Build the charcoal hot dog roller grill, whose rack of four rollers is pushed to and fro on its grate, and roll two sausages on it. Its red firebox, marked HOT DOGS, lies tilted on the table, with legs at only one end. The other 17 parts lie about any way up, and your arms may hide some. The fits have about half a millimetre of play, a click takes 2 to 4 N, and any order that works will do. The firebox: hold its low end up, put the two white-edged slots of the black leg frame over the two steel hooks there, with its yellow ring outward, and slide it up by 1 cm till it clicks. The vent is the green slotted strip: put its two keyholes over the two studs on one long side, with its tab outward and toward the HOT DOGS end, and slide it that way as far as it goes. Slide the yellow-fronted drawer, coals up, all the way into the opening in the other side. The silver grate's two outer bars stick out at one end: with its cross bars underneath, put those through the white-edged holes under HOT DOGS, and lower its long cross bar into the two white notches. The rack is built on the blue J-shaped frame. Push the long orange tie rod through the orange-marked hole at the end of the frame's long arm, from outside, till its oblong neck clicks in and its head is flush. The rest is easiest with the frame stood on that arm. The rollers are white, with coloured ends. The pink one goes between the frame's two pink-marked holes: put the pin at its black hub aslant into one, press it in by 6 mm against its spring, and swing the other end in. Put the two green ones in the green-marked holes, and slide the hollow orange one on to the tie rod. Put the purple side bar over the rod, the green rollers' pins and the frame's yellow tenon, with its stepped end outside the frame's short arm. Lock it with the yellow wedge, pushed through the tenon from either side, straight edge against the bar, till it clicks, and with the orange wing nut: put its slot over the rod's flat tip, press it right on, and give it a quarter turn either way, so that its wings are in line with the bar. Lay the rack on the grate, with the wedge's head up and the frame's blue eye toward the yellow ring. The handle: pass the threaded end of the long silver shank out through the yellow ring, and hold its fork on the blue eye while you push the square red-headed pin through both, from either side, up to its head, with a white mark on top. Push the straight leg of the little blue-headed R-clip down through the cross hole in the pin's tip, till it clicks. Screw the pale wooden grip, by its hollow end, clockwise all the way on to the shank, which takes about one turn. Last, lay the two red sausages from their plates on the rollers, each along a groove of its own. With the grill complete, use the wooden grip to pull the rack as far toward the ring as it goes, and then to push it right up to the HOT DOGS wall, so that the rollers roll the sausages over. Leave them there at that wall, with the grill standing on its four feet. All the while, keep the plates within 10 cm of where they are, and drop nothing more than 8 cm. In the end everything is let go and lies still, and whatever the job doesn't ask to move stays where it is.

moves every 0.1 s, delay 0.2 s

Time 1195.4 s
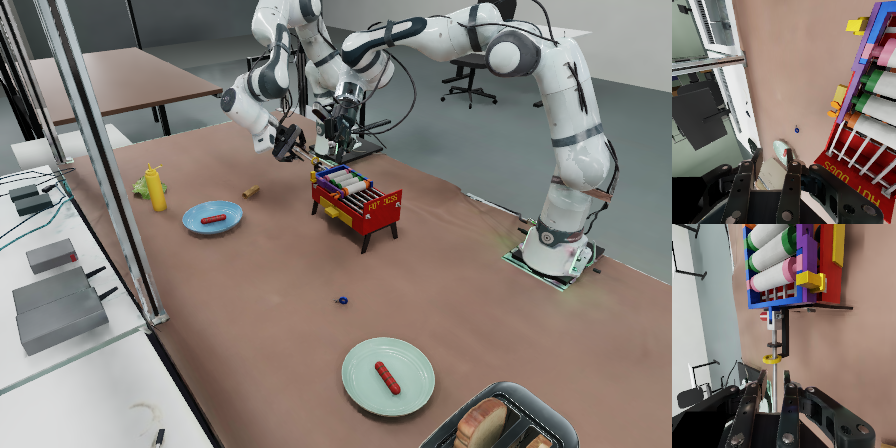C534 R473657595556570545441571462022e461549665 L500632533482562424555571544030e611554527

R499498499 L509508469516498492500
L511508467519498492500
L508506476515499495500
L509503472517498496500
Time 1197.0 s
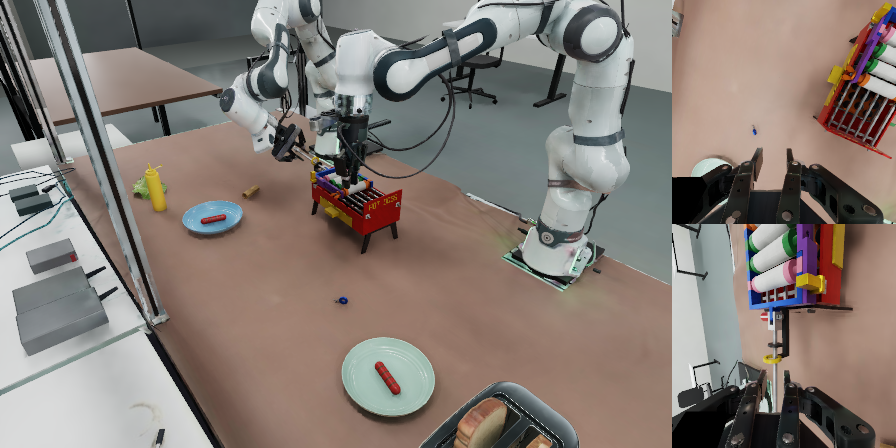C534 R473657595556570545442572462022e461549665 L510630490496600494549507587030e630538499

L504481464509494512500
L503480465509494513500
L505479462508493513500
L506478461507493514500
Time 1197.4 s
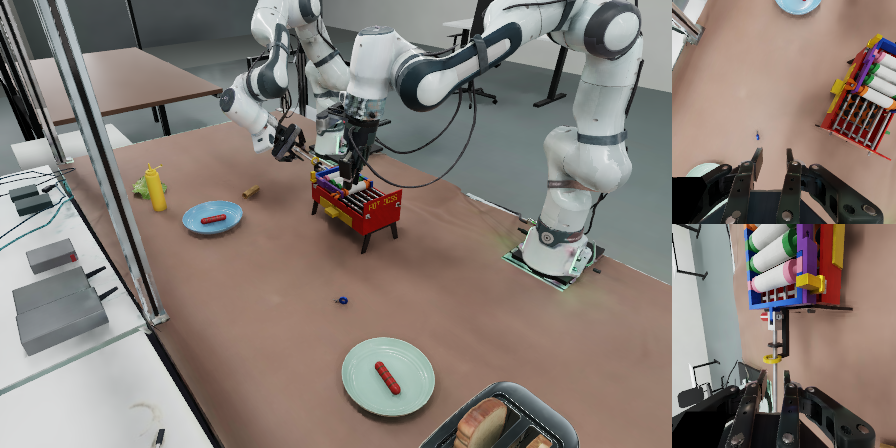C534 R473657595556570545442572462022e461549665 L510625480486599505543502590030e636536496

L506477460506492514500
L506481458505492515500
L506485456505492515500
L505491468503494511500
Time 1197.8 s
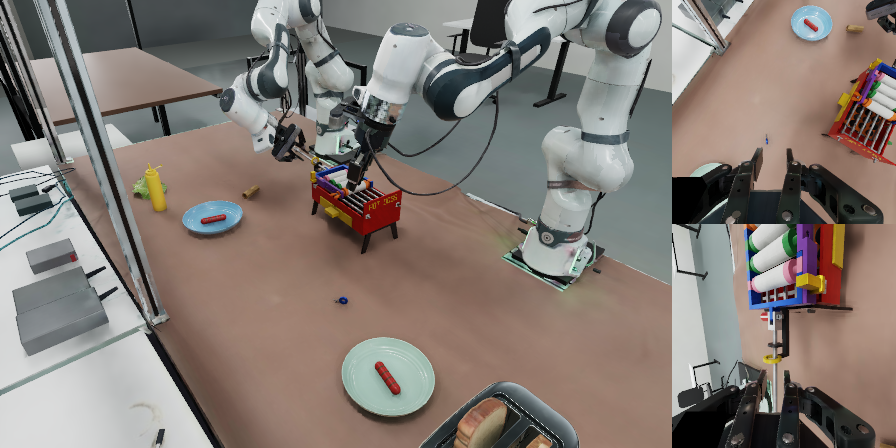C534 R473657595556570545442572462022e461549665 L511619468472595512535499594030e643535495

L499508476502496509500
L492521483501498508500
L487535491501500506500
L485545493500501504500
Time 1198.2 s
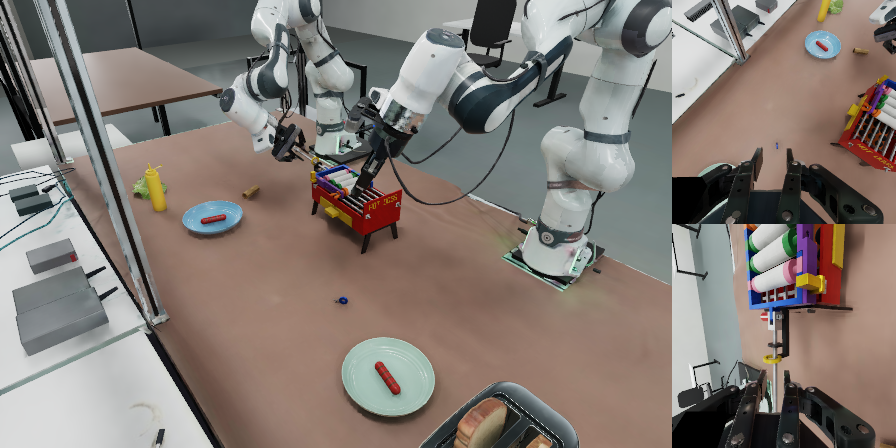C534 R473657595556570545442572462022e461549665 L513617457460590514529498596030e647534494

L482550495
L483538495
L483538497499501501500
L484539499
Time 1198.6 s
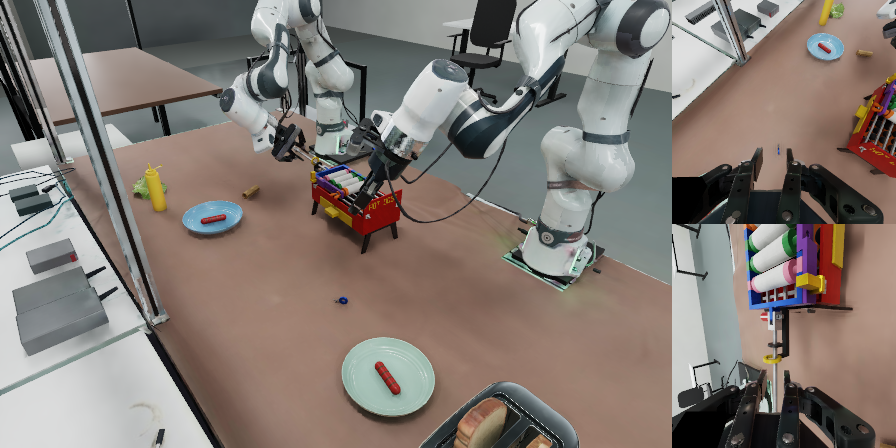C534 R473657595556570545442572462022e461549665 L511629456456588516529497596030e643535493

L484544500499502502500
L487535500
L489538500
L491540500
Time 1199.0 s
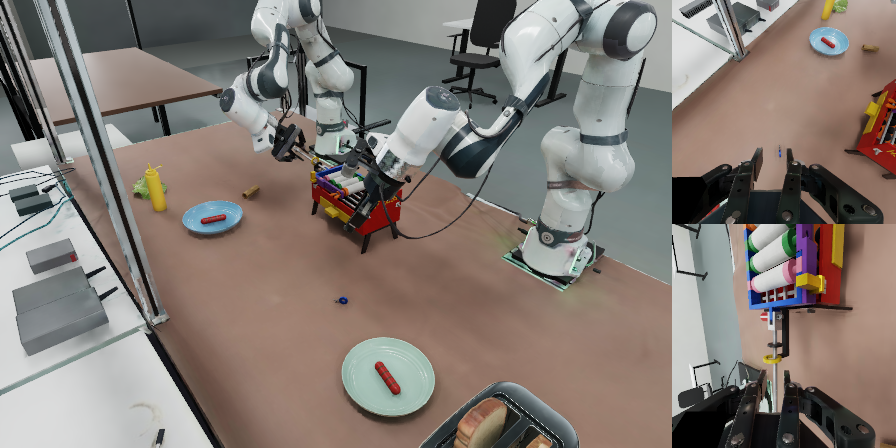C534 R473657595556570545441572462022e461549665 L509640455455588517530497595030e636537492

L492545500499500502500
L493537499
L495539499
L497541498498500500500
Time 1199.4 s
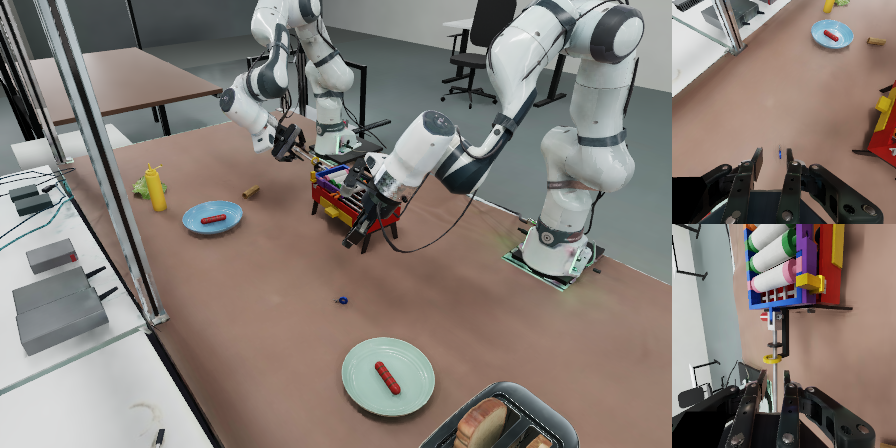C534 R473657595556570545441572462022e461549665 L508651455454587517530497595030e631539490

L499545498
L498536498
L501538498498500499500
L501538498
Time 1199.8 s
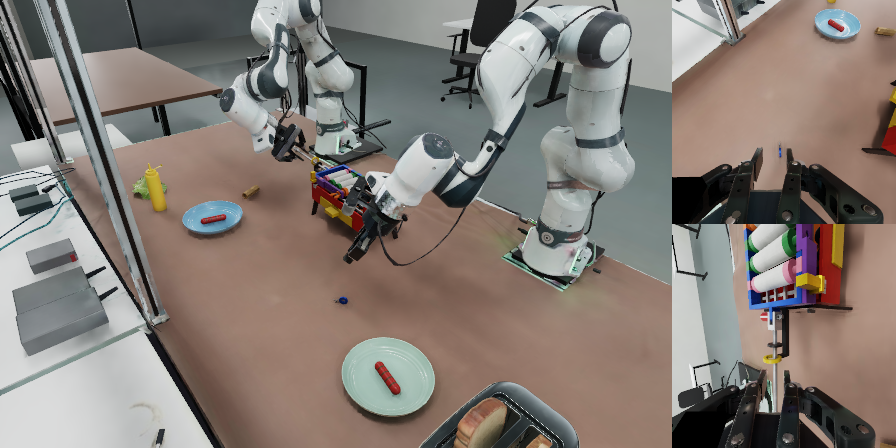C534 R473657595556570545441572462022e461549665 L509663455454587516529497596030e625541489

L503538499498499499500
L501530500
L501527500
L500523500
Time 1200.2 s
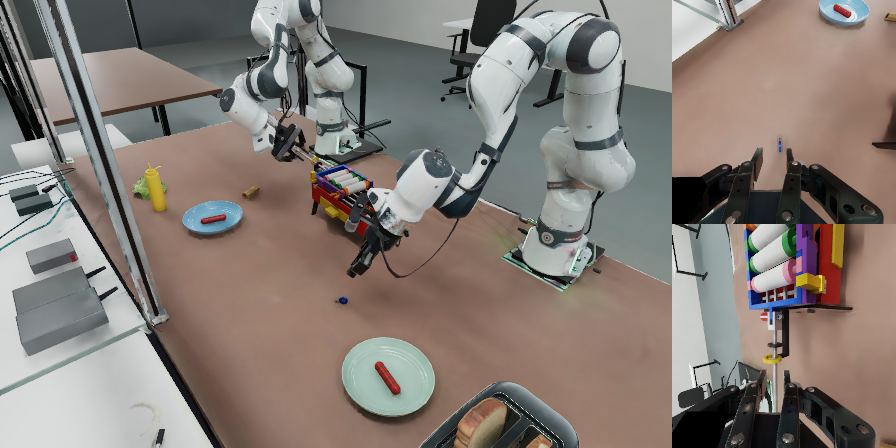C534 R473657595556570545441572462022e461549665 L511673455455588515528498596030e620544488

L501521500499500500500
L501520500
L500517500498500499500
L499515500
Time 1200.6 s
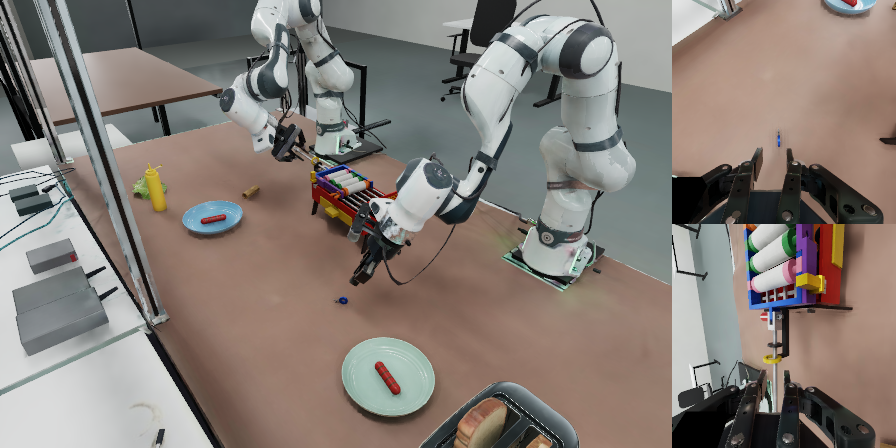C534 R473657595556570545441572462022e461549665 L513679455456589514527498596030e617546487

L499513501
L499513501
L500513501
L499512501
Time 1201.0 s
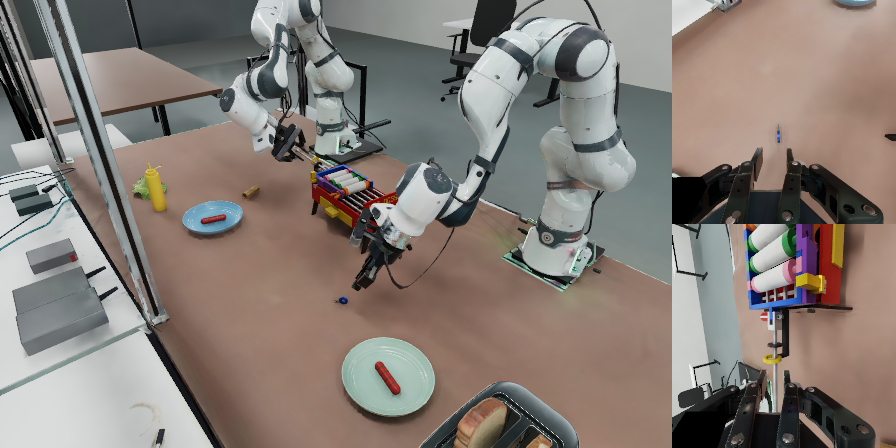C534 R473657595556570545441572462022e461549665 L514683455457589513527499596030e616547486

L498510501
L497507501
L496505500
L495504500
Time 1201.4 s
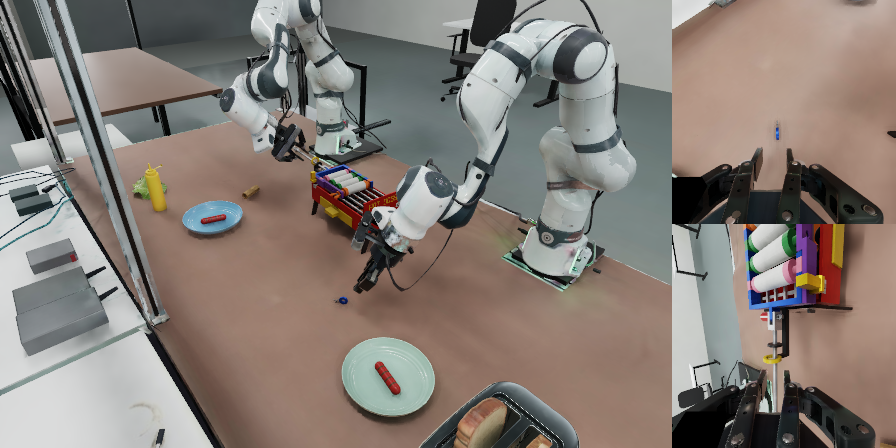C534 R473657595556570545441572462022e461549665 L516685455457589513527499596030e615547485

L495504500
L495504501
L495504501
L495504501
L496503500
L496503499
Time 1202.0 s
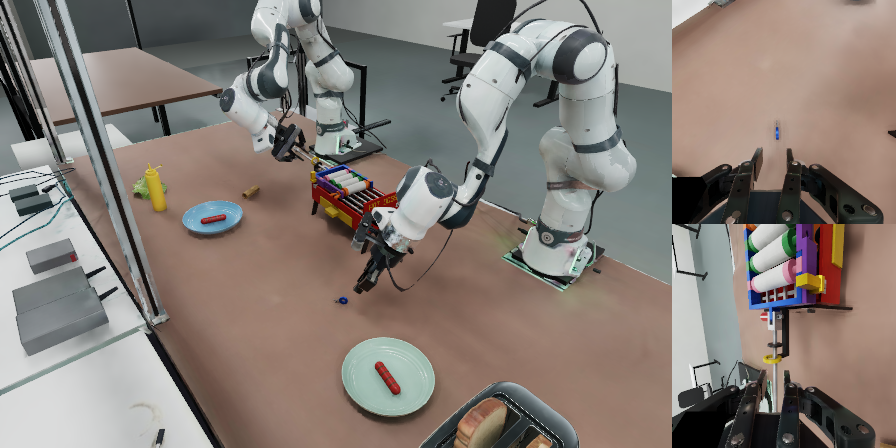C534 R473657595556570545441572462022e461549665 L515685455457589513527499596030e615548485

L496501499
L495500498
L495499499
L495499499
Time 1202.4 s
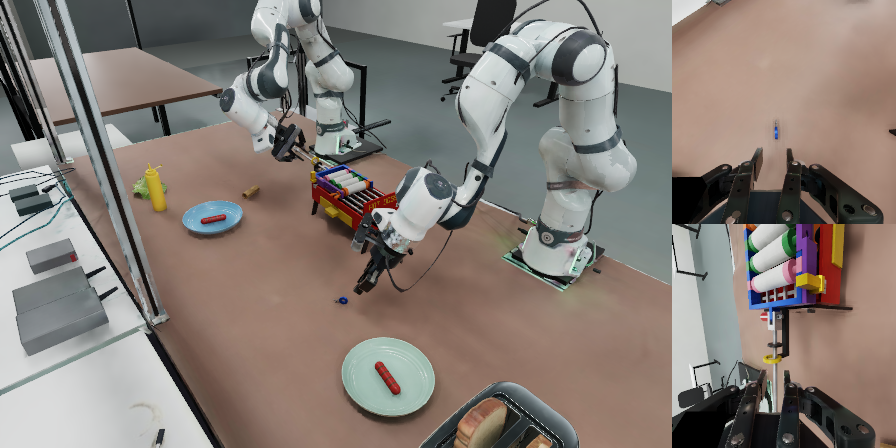C534 R473657595556570545441572462022e461549665 L516686456457589513527500596030e614548485

L495499499
L495499499
L495499498
L495499498
L496500499
L497500499
L497501499
L497501499
L497500499
L497500499
L497500499
L494507500500499500500
L490514502499499500500
L491514502
L490517502499499500500
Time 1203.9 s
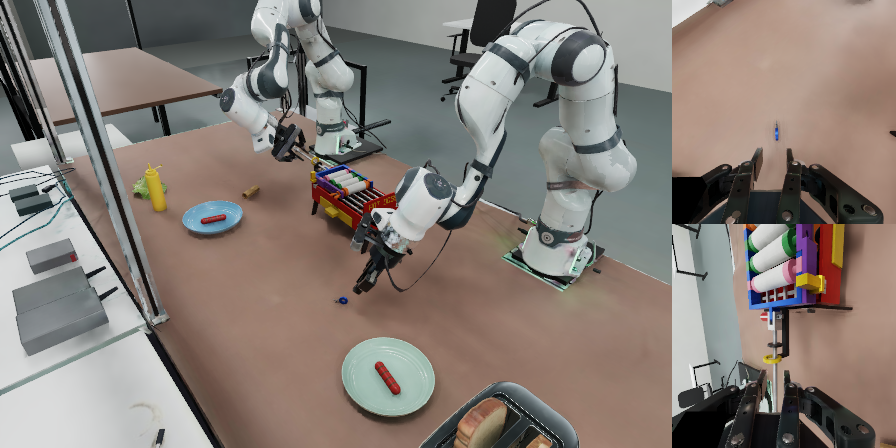C534 R473657595556570545441572462022e461549665 L515686456457589512527500596030e614548485

L490517501
L490515500499499500500
L491513500
L491511500
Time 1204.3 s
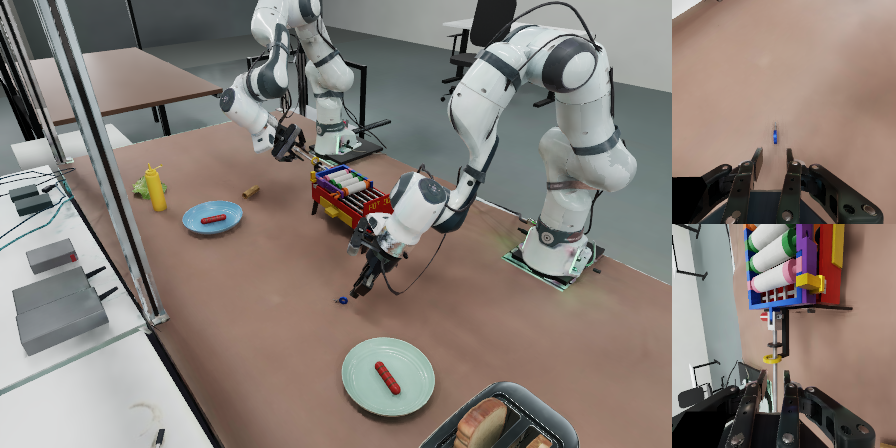C534 R473657595556570545441572462022e461549665 L513691457457590511526501597030e610551484

L492509500499499500500
L493507500
L494506500
L494506500
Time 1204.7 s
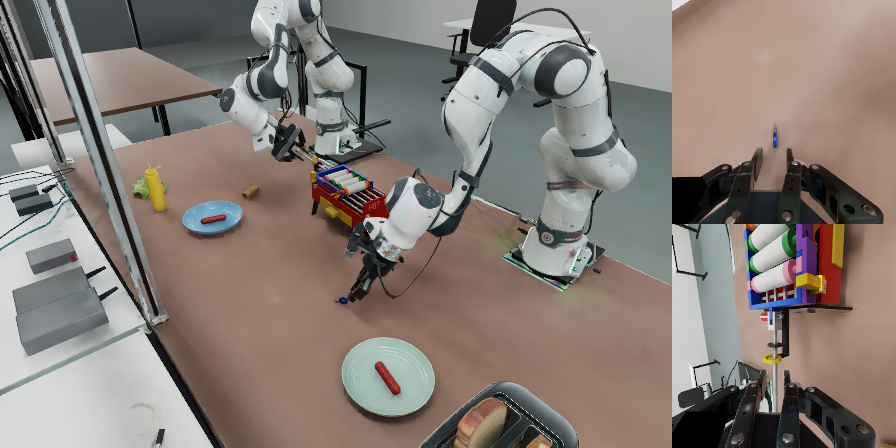C534 R473657595556570545441572462022e461549665 L511694457457590510525501597030e607554483

L495505500
L495504500
L496502500
L497501500
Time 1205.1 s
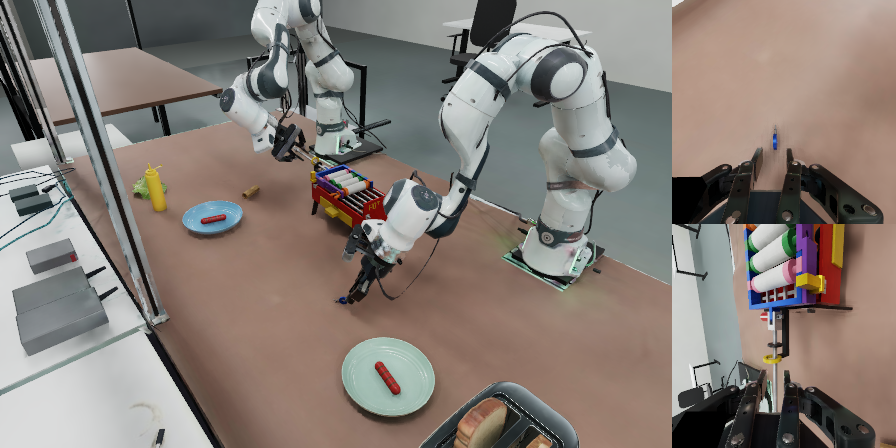C534 R473657595556570545441572462022e461549665 L510696457457590510525501597030e606555483

L497500500
L497500500
L497500500
L498500500
L498500500
hold
L498501500
L498502500
L498502500
L498501500
L498501499
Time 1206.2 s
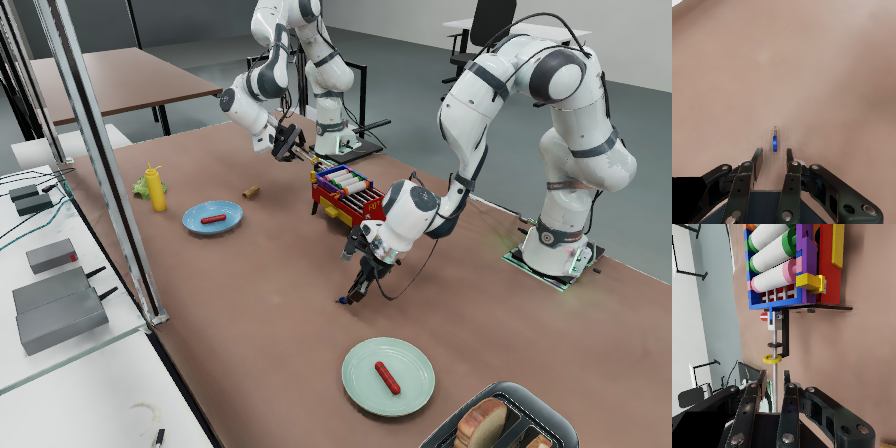C534 R473657595556570545441572462022e461549665 L510697457457590510525501597030e605556483

L498500499
hold
hold
L498501499
L498501499
L498501499
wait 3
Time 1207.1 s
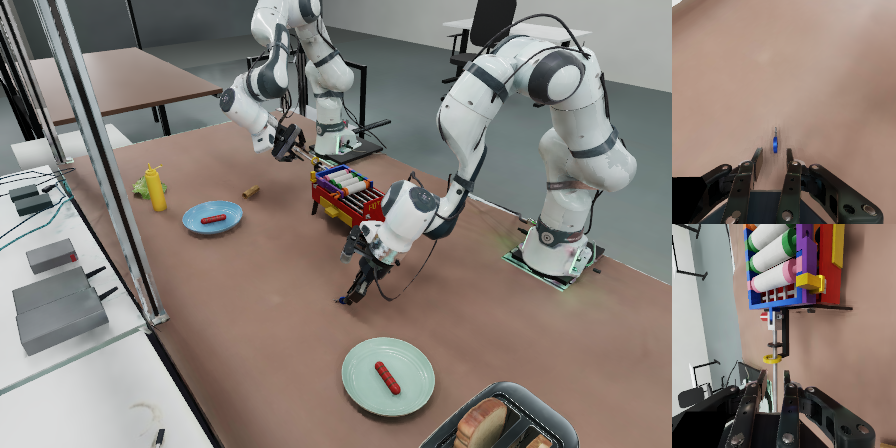C534 R473657595556570545441572462022e461549665 L509697457457590510525502597030e605556482

L500502500
L499503500
L499503500
L499502500
hold
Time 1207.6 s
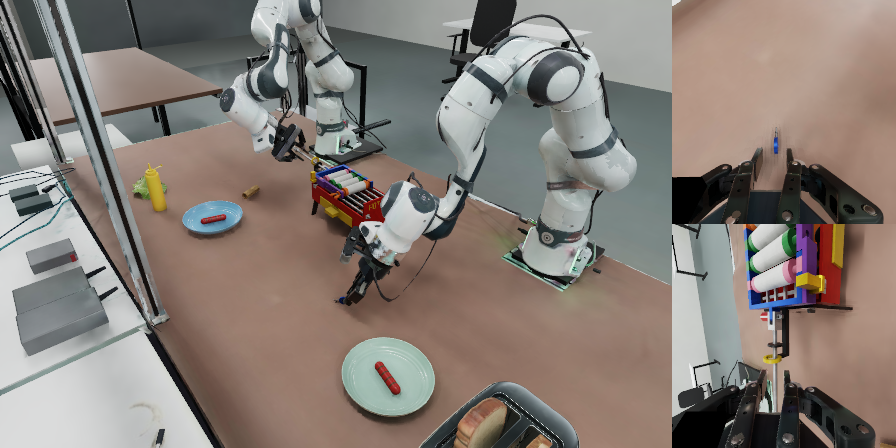C534 R473657595556570545441572462022e461549665 L509697457457590509525502597030e605556482

hold
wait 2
L500501501
L499503501
L499503501
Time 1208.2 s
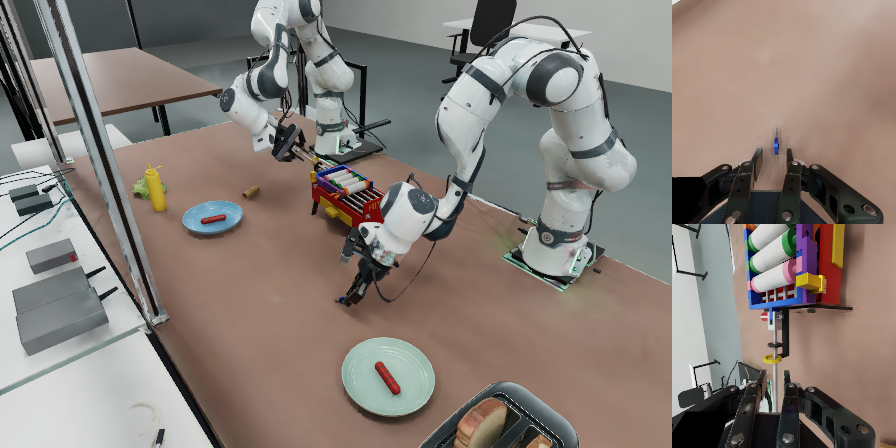C534 R473657595556570545441572462022e461549665 L509698457457590509525502597030e604557482

L499503501
hold
hold
hold
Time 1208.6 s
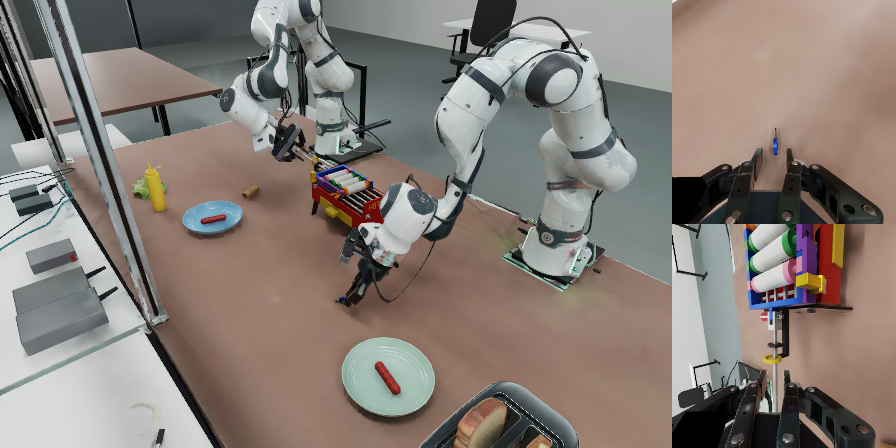C534 R473657595556570545441572462022e461549665 L509699457457590509525502597030e604557482

hold
L499501500
L498503500
L499503500
L499503500
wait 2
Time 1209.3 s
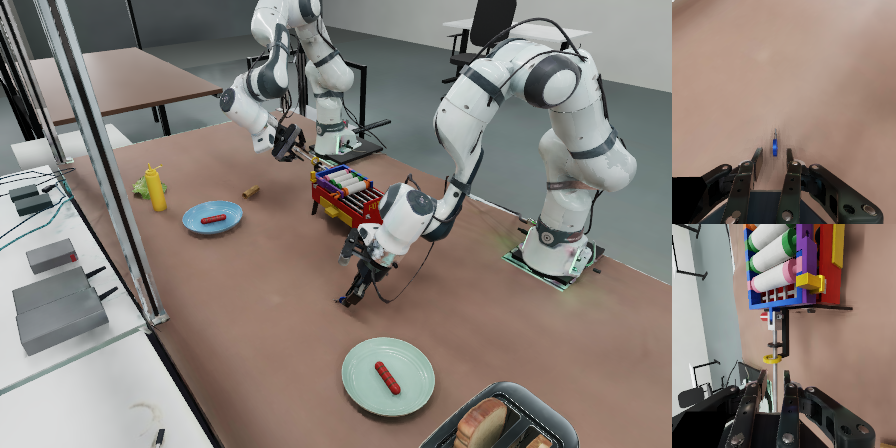C534 R473657595556570545441572462022e461549665 L508699458457590509525502597030e603558482

hold
hold
hold
L500500499
hold
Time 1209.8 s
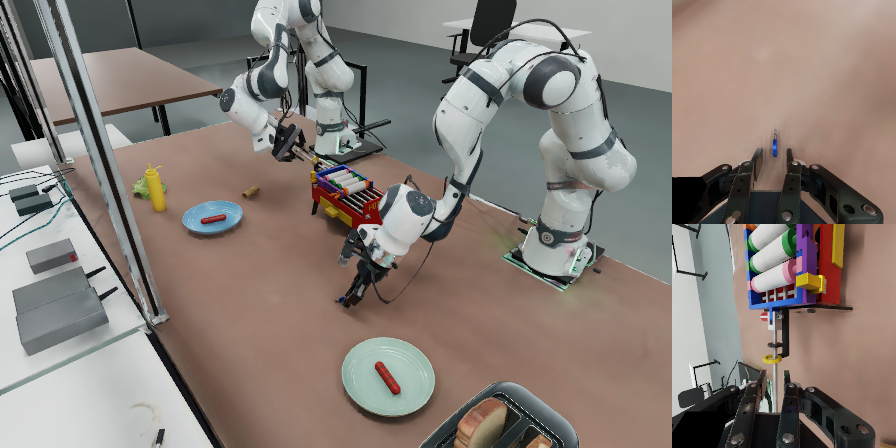C534 R473657595556570545441572462022e461549665 L508700457457590509525502597030e603558482

hold
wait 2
L500501501500500500470
L500501500500500500470
L500501500500500500473
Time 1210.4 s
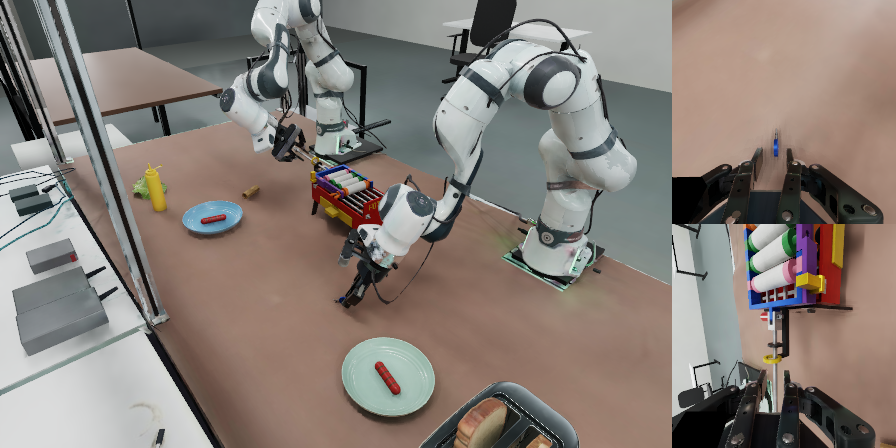C534 R473657595556570545441572462022e461549665 L508700457457590509525502597029e603558482

L500500500500500500487
hold
hold
hold
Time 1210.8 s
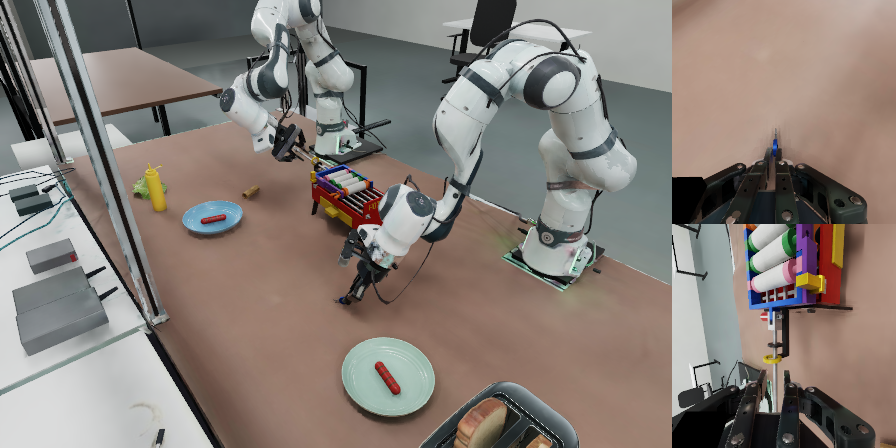C534 R473657595556570545441572462022e461549665 L508700457457590509525502597004e603558482

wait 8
L499488499
L499476499
L496461497501500501496
L496448496
L495436494502501501496
L496429492502502501496
L500425490
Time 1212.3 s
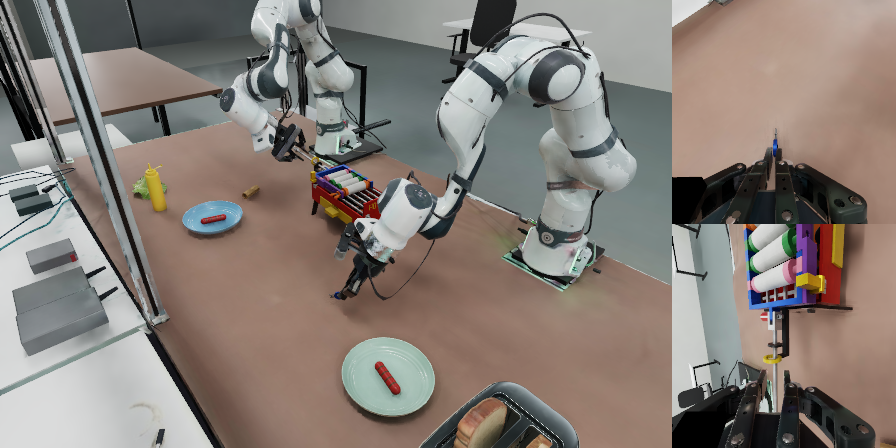C534 R473657595556570545441571462022e461549665 L504691455455589509525503597004e606555483

L504424488
L510424486
L514424484502499497496
L518429486502497496496
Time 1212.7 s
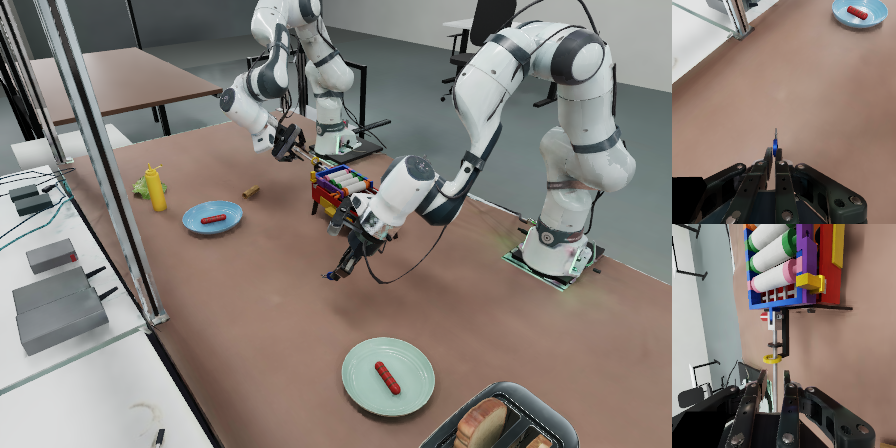C534 R473657595556570545441572462022e461549665 L500670450452587510527503596004e615547486

L520434488502496495496
L517448500505492495496
L513459511508488495496
L506475526512484495496
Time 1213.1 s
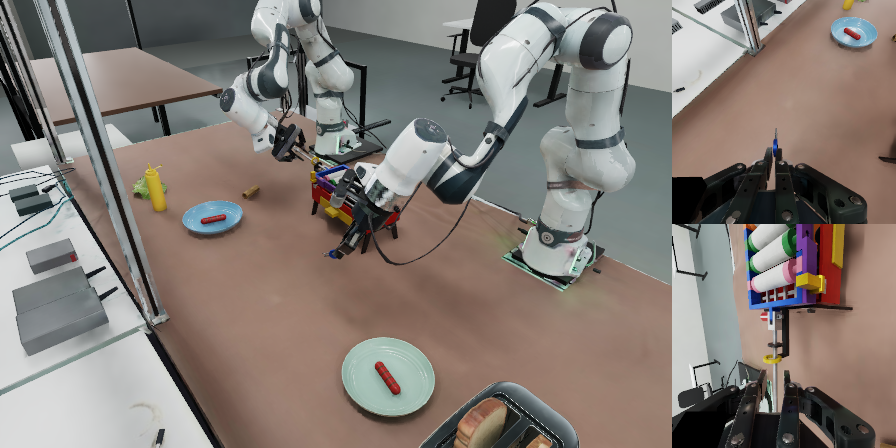C534 R473657595556570545441571462022e461549665 L502649444453588511525502597004e625541488

L500485536514482495496
L497492543516480495496
L496493546517479495496
L496492547519479496496
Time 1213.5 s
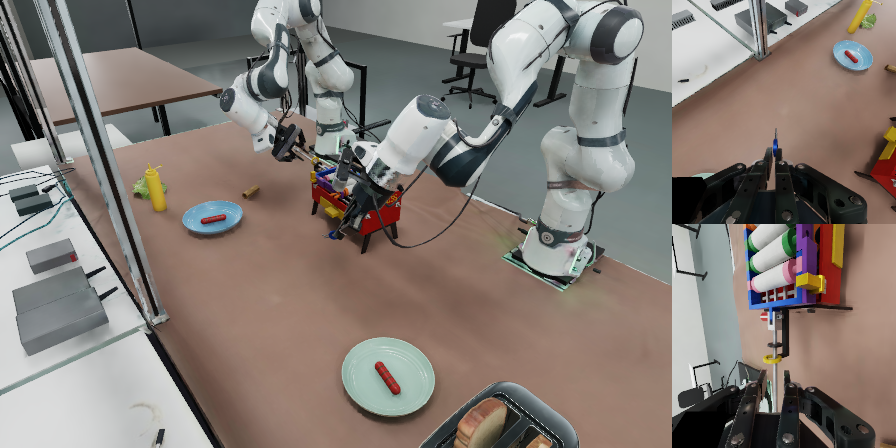C534 R473657595556570545441571462022e461549665 L502640450453587513510490599004e630539490

L497490547519478496496
L499489547520478496496
L500489547520478495496
L501489548520479495496
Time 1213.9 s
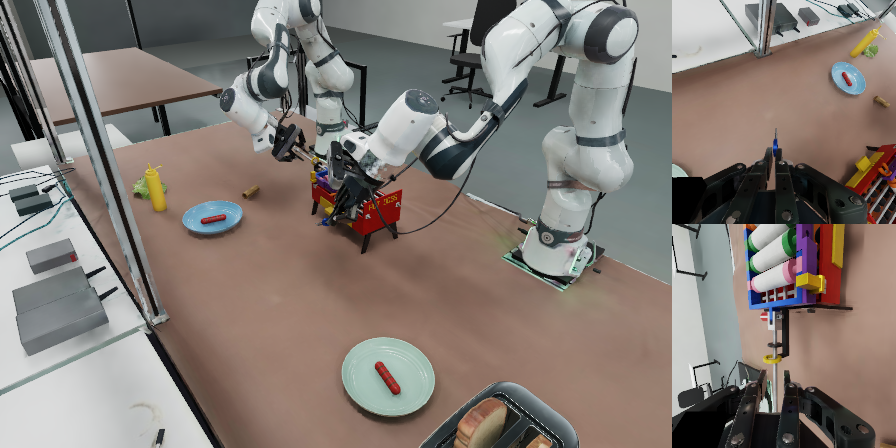C534 R473657595556570545441571462022e461549665 L497639463452586519490473596004e630539492

L503489548520479494496
L505490548520479493496
L506490547520479493496
L508490547520480492496
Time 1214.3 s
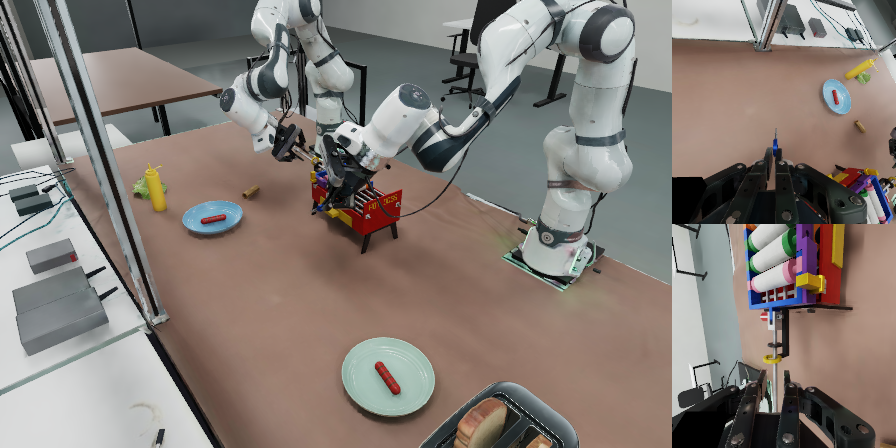C534 R473657595556570545441571462022e461549665 L494637476450583525470457585004e630538494

L509490547519480492496
L511490547519480491496
L512490547520480490496
L513490546520480490496
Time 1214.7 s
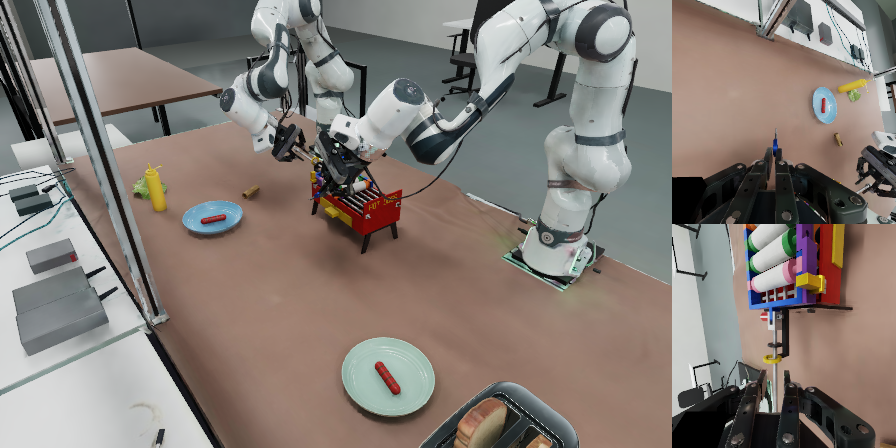C534 R473657595556570545441571462022e461549665 L492634489450581531452444568004e631538496

L514491546520480490496
L515491545519480489496
L515491545519481489496
L516491544519481488496
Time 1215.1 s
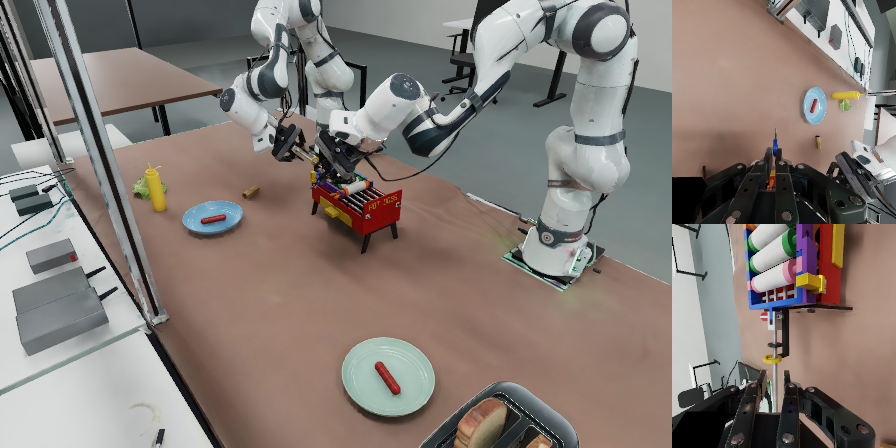C534 R473657595556570545441571462022e461549665 L491632503450578537436438545004e632538498

L516491543519481488496
L517491543518481487496
L518491543518481487496
L519491542518481487496
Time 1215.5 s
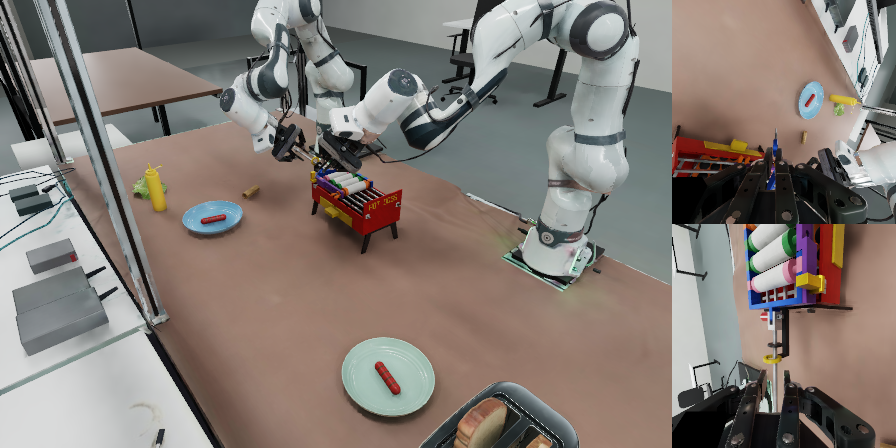C534 R473657595556570545441571462022e461549665 L492630516451576543424439521004e633537500

L519491542518481486496
L520492540518481486496
L521492540518481485496
L522492539517482485496
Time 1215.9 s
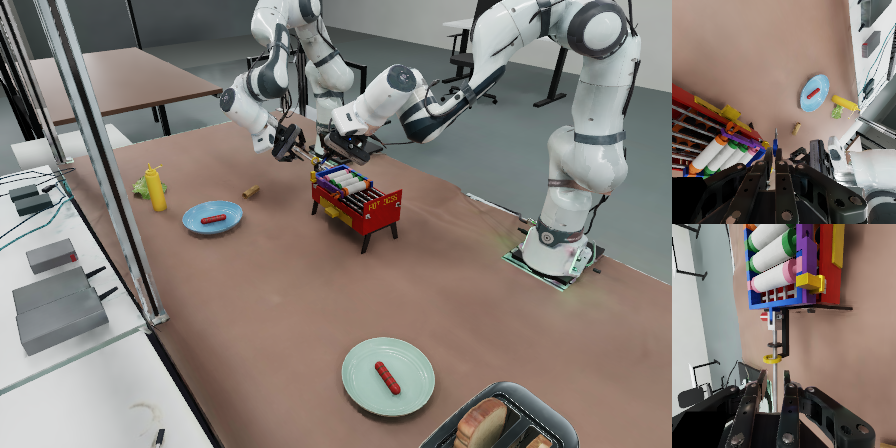C534 R473657595556570545441571462022e461549665 L493627530452573548415447496004e634537502

L523492539517482484496
L523491538517482484496
L523491538517482484496
L524492536516483484496
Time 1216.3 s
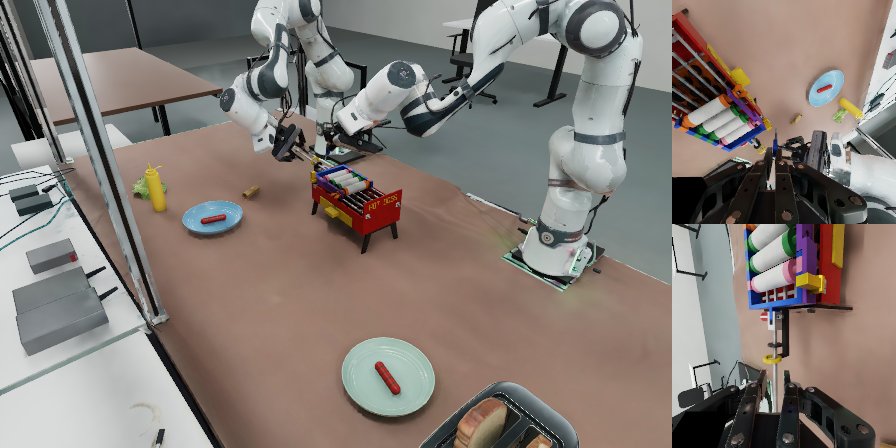C534 R473657595556570545441571462022e461549665 L496625543453571553411462473004e636536504

L524493534515484484496
L523494531513486485496
L521496528512487486496
L514504526510489489496
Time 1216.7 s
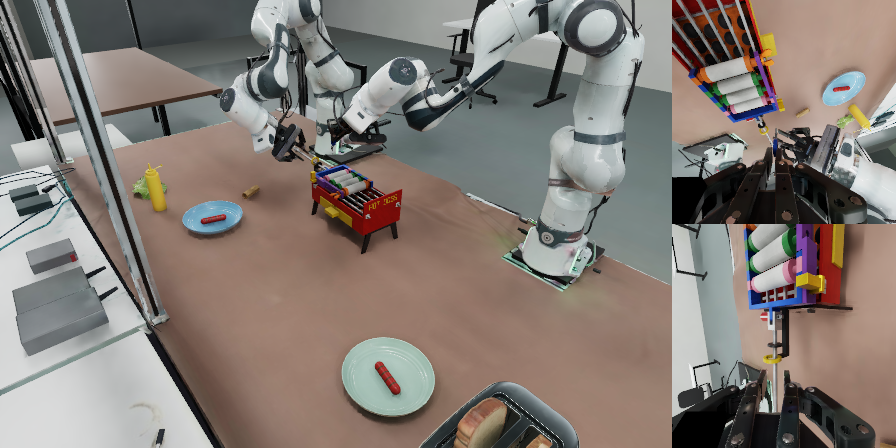C534 R473657595556570545441571462022e461549665 L499623555455568558413481455004e637536505

L507511526508491491496
L498523527504494494496
L491533527502496495496
L485536527501497496496
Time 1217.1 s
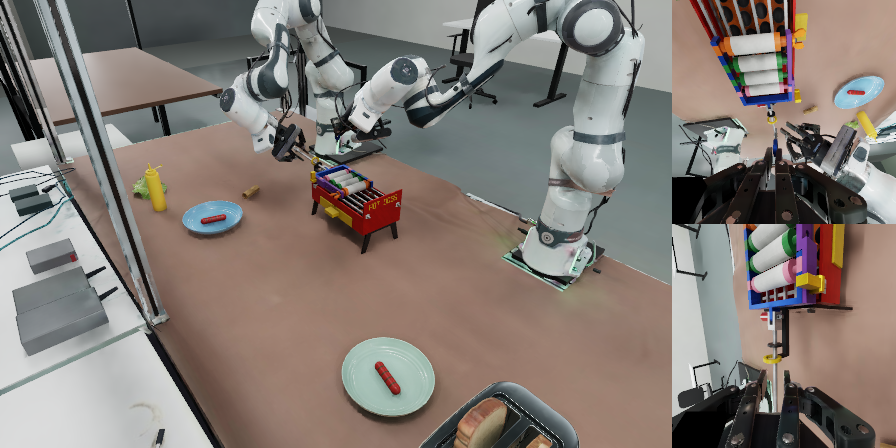C534 R473657595556570545441571462022e461549665 L502623563456566561416494446004e637536507

L480538528501498497496
L477538528
L478535526
L480533523
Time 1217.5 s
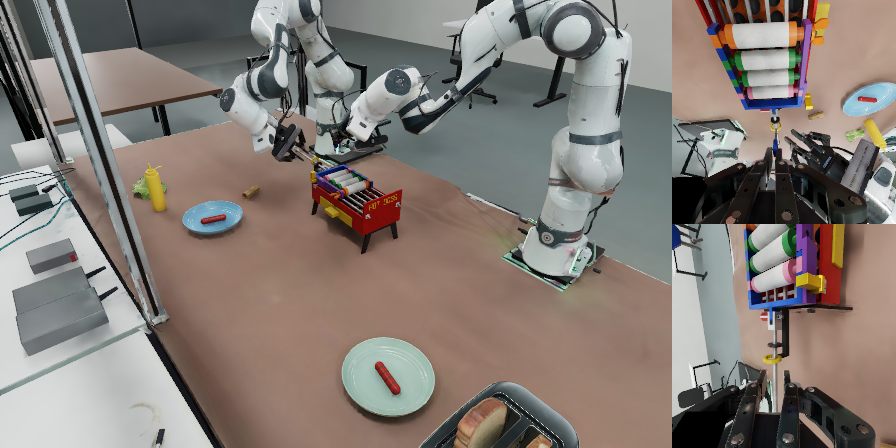C534 R473657595556570545441571462022e461549665 L499633570457567560417498444004e629539509

L483529521
L486524518
L490515513
L491512511
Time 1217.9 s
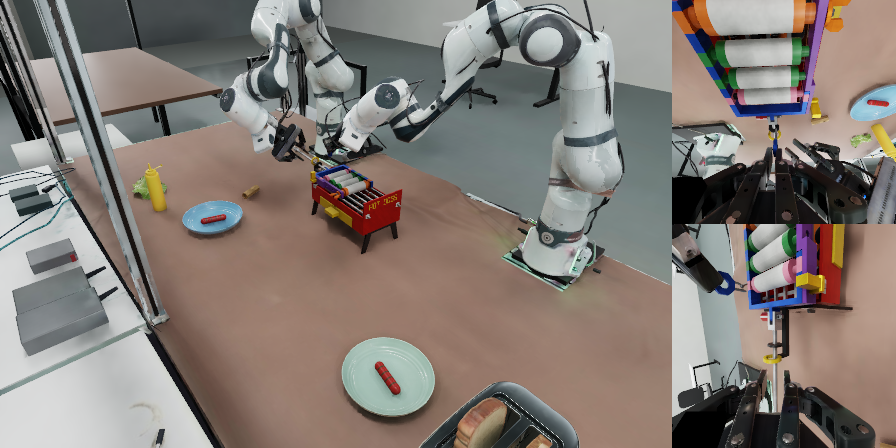C534 R473657595556570545441571462022e461549665 L495644576457567560417498444004e620544511

L492510509
L493509508
L494510508
L495508507
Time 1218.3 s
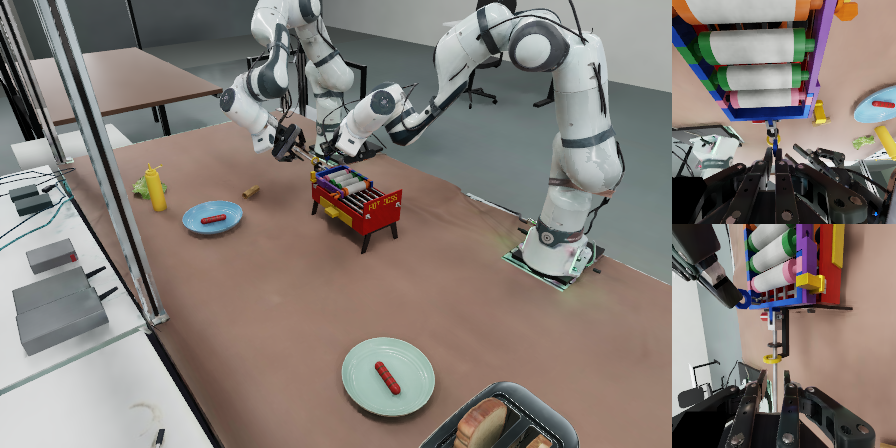C534 R473657595556570545441571462022e461549665 L493648579457567561417498444004e615547512

L495508508
L495508508
L495508508
L495507507
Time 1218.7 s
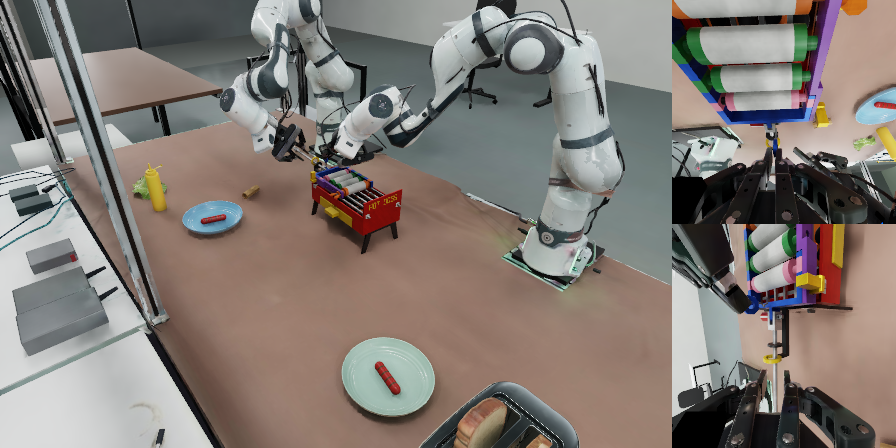C534 R473657595556570545441571462022e461549665 L492650580457567561417498444004e613548513

L496505506
L497503504
L498501504
L499500503
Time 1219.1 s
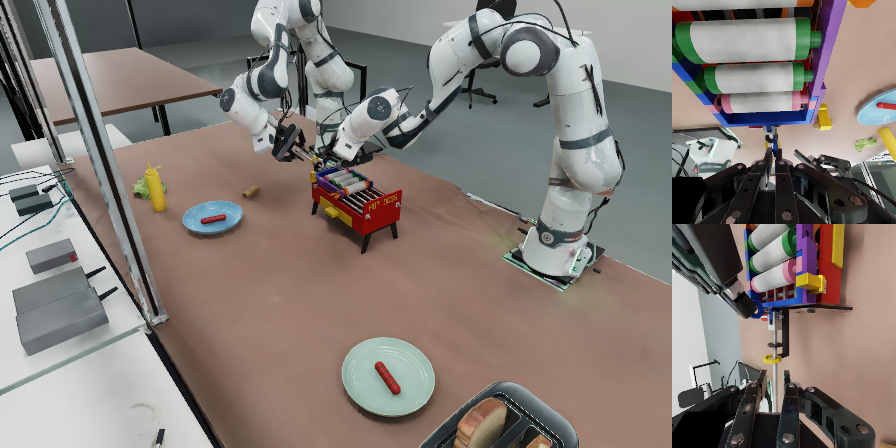C534 R473657595556570545441571462022e461549665 L491652581457567561417499444004e612549513

L499500503
L499500503
L499501503
L499501503
L499501503
L499501503
L499501503
L499501503
L499501502
hold
